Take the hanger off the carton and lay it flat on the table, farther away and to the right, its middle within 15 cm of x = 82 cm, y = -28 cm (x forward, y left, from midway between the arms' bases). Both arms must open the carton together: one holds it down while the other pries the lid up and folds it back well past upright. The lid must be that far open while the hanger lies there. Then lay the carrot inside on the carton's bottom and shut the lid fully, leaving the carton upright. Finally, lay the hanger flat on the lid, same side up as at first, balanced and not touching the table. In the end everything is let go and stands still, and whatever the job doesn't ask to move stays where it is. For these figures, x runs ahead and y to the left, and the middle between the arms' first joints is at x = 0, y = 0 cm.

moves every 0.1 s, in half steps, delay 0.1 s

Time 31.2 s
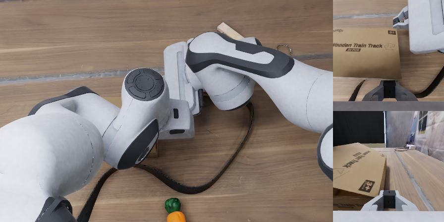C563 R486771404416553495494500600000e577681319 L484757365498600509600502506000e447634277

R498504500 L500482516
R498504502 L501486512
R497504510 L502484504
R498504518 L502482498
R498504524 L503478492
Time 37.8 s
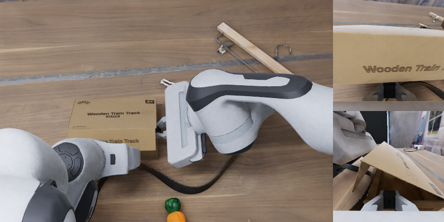C563 R487768374416553495495502600000e590669311 L457771359508591541600491500000e444638282

R495512506 L502486500
R495512506 L502468500
R498512504 L502452500
R500510502 L502434504
R500510500 L499418508
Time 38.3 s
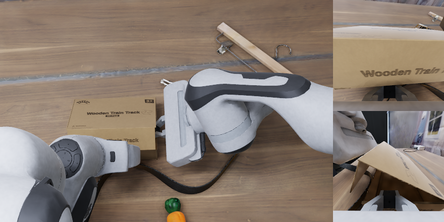C563 R486769375415553495495501600000e589669311 L457770360508591540600491499000e442637282

R504508498 L498408518
R506508499 L497402526
R506508497 L496404540
R506506497 L495408550
R506506497 L496434536
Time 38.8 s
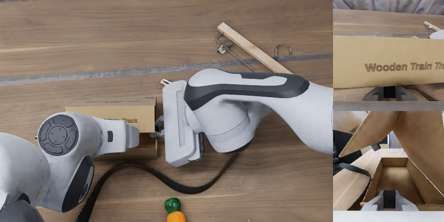C563 R486769375415553495495500600000e589670312 L457755367509591540600491499000e438631274

R506506497 L498442544498500500500
R506506497 L499448550
R506506497 L500458542
R506506497 L501458554496498500500
R506506497 L502462562494498499500
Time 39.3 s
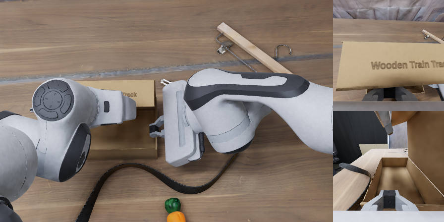C563 R486769375415553495495500600000e589670312 L455746376508591540600491499000e435630272

R506506497 L505474553494498497500
R506506497 L508478565494498495500
R506506497 L509484575492498495500
R506506497 L508492561492498495500
R506506497 L509496573492500495500
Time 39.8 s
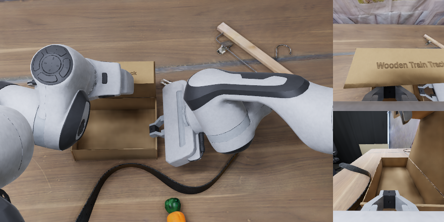C563 R486769375415553495495500600000e589670312 L453740389507593536600493500000e433632276

R506506497 L510500579492500495500
R506506497 L512502565495500493500
R506506497 L513506572495500493500
R506506497 L514512576495500493500
R506506497 L515516574494500495500
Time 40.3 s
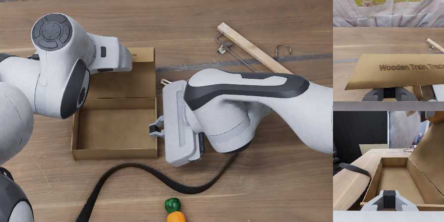C563 R486769375415553495495500600000e589670312 L452739400507594534600493500000e432637282

R506506497 L515518574494500495500
R506506497 L518516558494500495500
R506506497 L522514542
R506506497 L524506523
R506504497 L527498507
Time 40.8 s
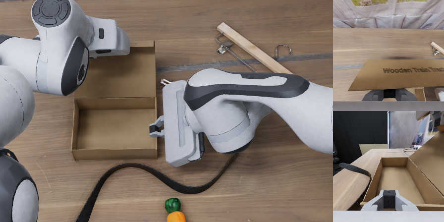C563 R486769375415553495495500600000e589670312 L451743411508595531600491501000e431645290

R506494497 L527482487
R506482497 L525470474
R510464497498504498506 L521448468494498503500
R517444496496508496506 L516428463491496507500
R533432495491518487509 L512412463489494513500
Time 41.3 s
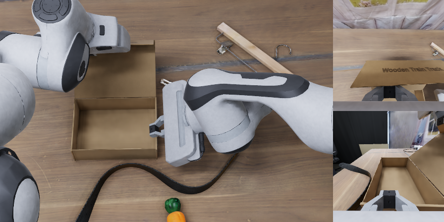C563 R486769375415553496495500600000e589669311 L451740411507595530600492501000e431645290

R547422489484526480509 L507404469486490515500
R563420476479534474511 L506422477491490513500
R574422467475538467507 L510442483493492511500
R571432453473540465511 L511468487497494508500
R566444442474542463508 L513488487497496506500
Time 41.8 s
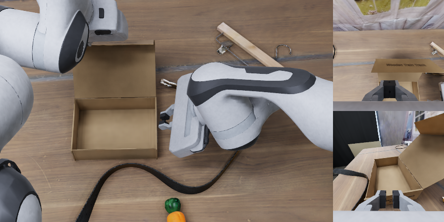C563 R493761378421561506513508599011e588659307 L450727408501597524600498504000e434639285

R550460425474542463511 L515494489
R535476411474544461507 L517494490
R520486402472544461511 L519494490
R512492397474544461507 L519494490
R512494397474544461511 L517492492
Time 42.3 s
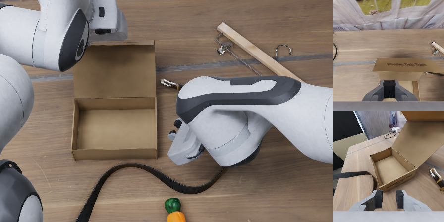C563 R499758369436576513539517590024e578644298 L450727408499597524600499505000e434639284

R516494399476546461507 L511492491
R520494403476546461511 L503492492
R522492404478548462507 L497494494
R524488406478548462511 L494498495
R522486406480546462508 L496502496
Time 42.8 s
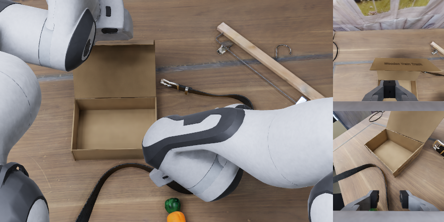C563 R498762354457589513565521574036e559634289 L452725407498597524600501506000e436638284

R522484406480546464511 L498506496
R522484402479546466507 L500506496
R522486404479546468511 L500504496
R523486410481544472508
R522484424484536478506
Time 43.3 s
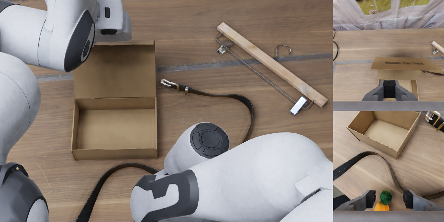C563 R499764341481598510584512552049e544628277 L451726407498597523600501506000e436638284

R521484432486532482505
R520484442487528485505
R519484448489524485500
R517484451491522487500
R515484453491520489500
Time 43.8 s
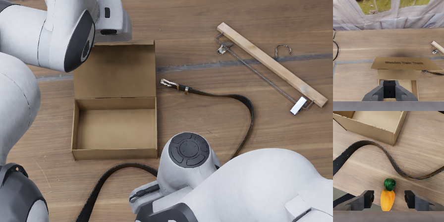C563 R499765333493600504592505538052e541626272 L451726407498597523600501506000e436638283

R516482459493516491500
R516482459493516491500
R516480459495516491500
R516480459495516491500
R516480463497514494500
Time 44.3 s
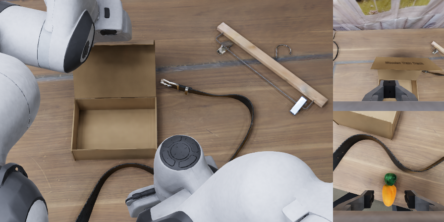C563 R500766329498600501595502532052e540626271 L451726407498597524600501506000e436638283

R515480469496512496500
R517478474498510496500
R517478476498508498500
R517478476498508498500
R515478473498506498500
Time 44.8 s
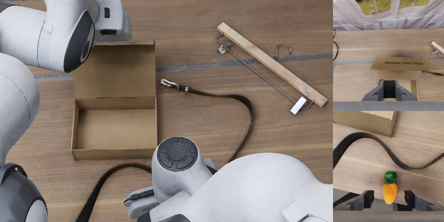C563 R500766328499600500595501530052e540626270 L452726407498597524600501506000e436638283

R512478477498506498500
R508480485
R503486492
R500494498
R498500502
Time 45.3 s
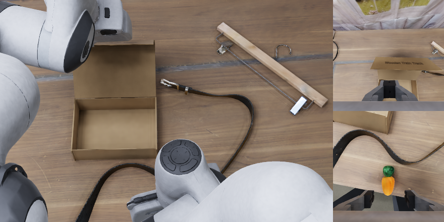C563 R502763325500600499596500527052e543624266 L452726407498597524600501506000e436638283

R496506504
R496508504
R496508504
R498508504
R497508506
R497508506
R497506506
R497506506
R497504508
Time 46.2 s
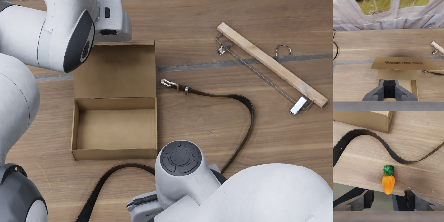C563 R502763325500600499596500527052e543624266 L451726407498597524600501506000e436638283

R497502508
R499500506
hold
hold
hold
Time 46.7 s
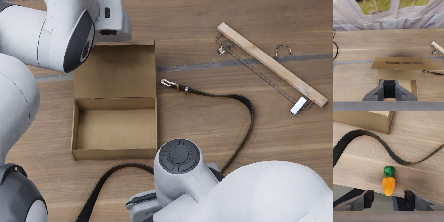C563 R501764326500600499596500527053e542624267 L451726407498597524600501506000e436638283

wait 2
R500510498 L499500510
R498520496502502500500 L496502520
R499544494502504500500 L492502543496500500500
R499564492500506500500 L487504567494502499500
R501578492 L483506591492502499500
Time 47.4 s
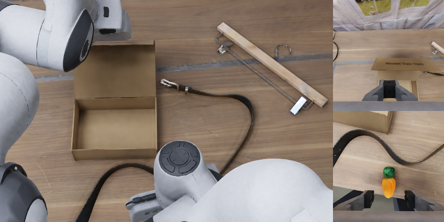C563 R501766326500600500597500526053e541625269 L451726408498597524600501505000e435639285

R501584492 L481510607490502499500
R498576498 L483514609490500497500
R496564502 L485514607490500497500
R495546506 L491512586492500497500
R495530506 L499510566494502497500
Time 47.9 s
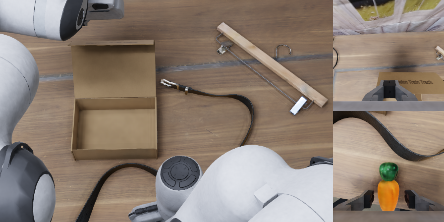C563 R502780324500600499597500525053e534632278 L446726424498598519600501504000e434651295

R495514506 L508506543
R497506506 L514502525
R498500504 L518498516
L519496510
L518496506
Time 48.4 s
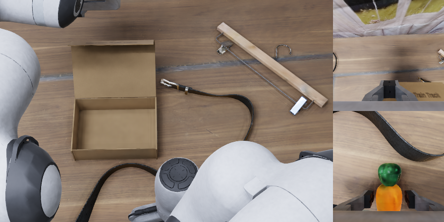C563 R501782324500600499597500525053e533634281 L444728428499598519600501504000e434659300

L518498506
R498500502502502500475 L516500506
R500500502502502500475 L509502507
R500500500500500500484 L504502504
R500500500500500500490
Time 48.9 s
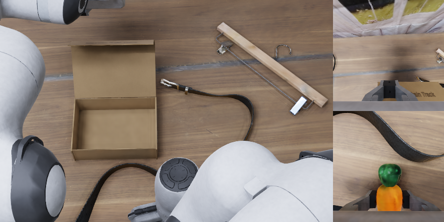C563 R501782325500600499597501524037e533634281 L447727429499599517600500503000e435660301

R500500500500500500491 L496500500
R500500500500500500491 L496498498
R500490500 L498498498
R500482500 L500498498
R500456500 L502498496
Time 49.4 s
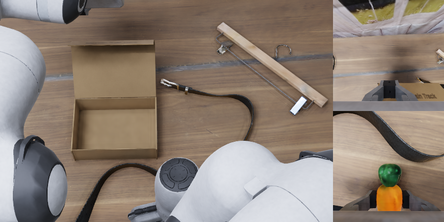C563 R501782325500600499597501524037e533633280 L446728429499598517600500504000e435661302

R500436498 L502498496
R502432498 L500498496
R505426494
R507430491 L498498498
R510438485 L498498498
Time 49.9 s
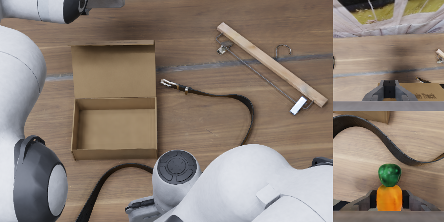C563 R500775327499600500597501524037e536630277 L447728429499598517600500503000e435661302

R512448483
R512454481
R512462481
R512464481
R512466481
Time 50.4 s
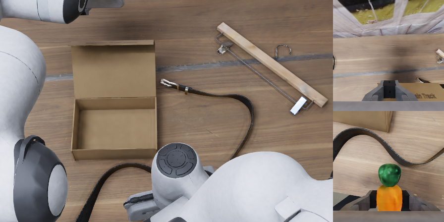C563 R500769327499600500597501524037e539627272 L447727429499598517600500503000e435661302

R512464481
R512466483
R512472483
R512476483
R512480481
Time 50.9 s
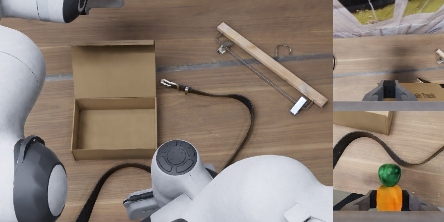C563 R500766327499600500597501524037e541625269 L447727429499598517600500503000e435661302

R512484481
R512484483
R510484485
R507486489
R503490494
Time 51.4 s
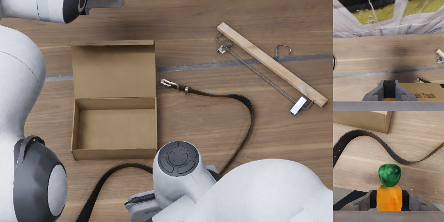C563 R501765325500600499597500524037e542625268 L447727429499599517600500503000e435661302

R500496498
hold
R498506502
R498506502
R498506502
R498506502
R498506502
R498506502
R498506502
R498506502
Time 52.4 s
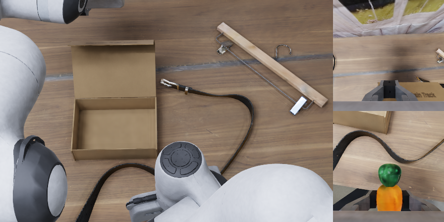C563 R502763324499600500597501524037e543624266 L447727429499599517600500503000e435660301

R496506502
R496504504
R496502504
R495500506
R495500508
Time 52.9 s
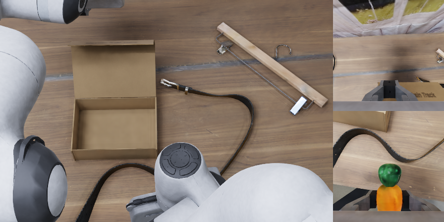C563 R502764324500600499597500524037e543624266 L447727429499599517600500503000e435660301

R497500506
R498500504
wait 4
R495498512
R490496523
R477492548
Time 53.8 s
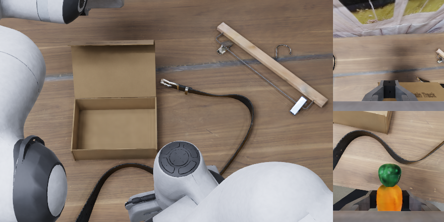C563 R501764325499600500597501524037e542624267 L446727429499599517600500503000e435660301

R469488569
R473490564
R472490574
R472492578
R474492574
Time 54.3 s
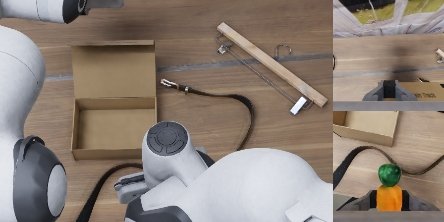C563 R494761335498600501597501524037e540626271 L446727429499599517600500503000e435660301

R472492582
R471492588
R476492582
R473498586
R471502590
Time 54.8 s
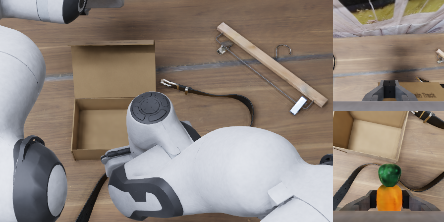C563 R487759349499600501597501525037e536630277 L446727429499599517600500503000e435660301

R474504582
R471510586
R471514590
R475512584
R473514590
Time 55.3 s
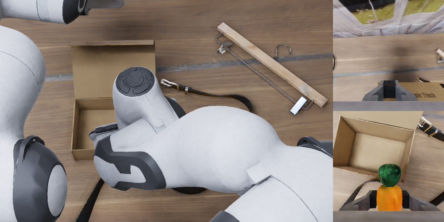C563 R480761362499600500597501525037e531637285 L446727429499599517600500503000e435660301

R472514594
R475512584
R478522578
R483532571
R491548553
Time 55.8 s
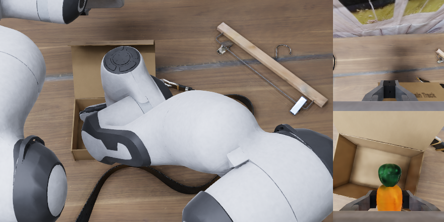C563 R474765375499600500597501525037e527646293 L446727429499599517600500503000e435660301

R500560540
R505562527
R508558521
R508540519
R510526519
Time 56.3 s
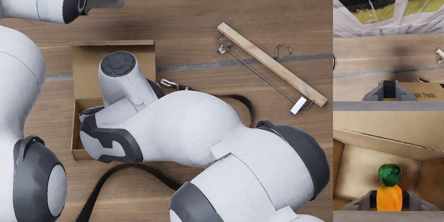C563 R472778379500600499597500525037e523656299 L446727429499599517600500504000e435660301

R510508519
R510496517
R510490517502502500519
R511490515502502500519
R511490515502502500516
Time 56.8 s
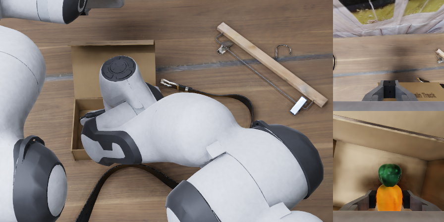C563 R472781379500600499597500525048e522658301 L446727429499599517600500504000e435660301

R511490515
R511492513
R507494509
R504480502
R500466498
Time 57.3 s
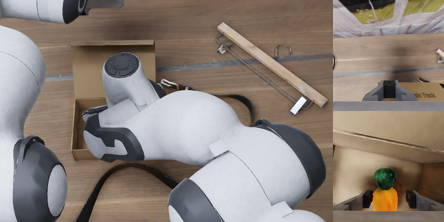C563 R473780381499600500597501523056e523658301 L447727429499599517600500503000e435660301

R500432496
R501402492
R503396490
R505404486
R508436483
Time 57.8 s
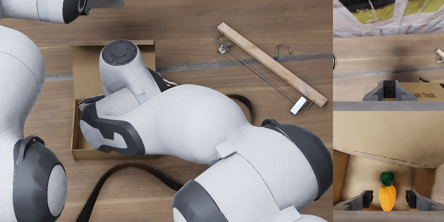C563 R472767384498600501597501523056e525654299 L447727429499599517600500504000e435660301

R510468479
R512490477
R512500477
R512500477
R510496479
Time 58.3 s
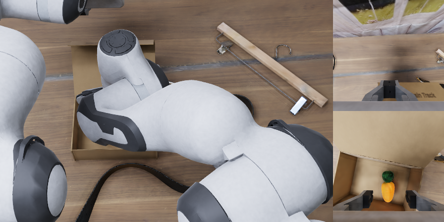C563 R472764383499600501597501523056e526651297 L447727429499599517600500504000e435660301

R508494483
R505490486
R503490490
R503494494
R500498498
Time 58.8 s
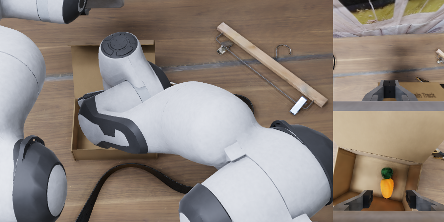C563 R473763381499600499597501524056e526649296 L447727429499599517600500504000e435660301

hold
R500504504
R500504504
R500504504
R500504504
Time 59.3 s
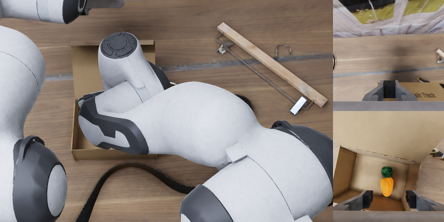C563 R474763381500600500597500524056e527648295 L447727429499599517600500504000e435660301

R498504504
R498504504
R498504504
R498504504
R512502501500498500500
R524500500
R555496495500494500500 L506506501
R577490490500490500500 L510510501
R576486488500488502500 L512512501
R584478482502488502500 L522524502
R587474479502486502500 L530532503
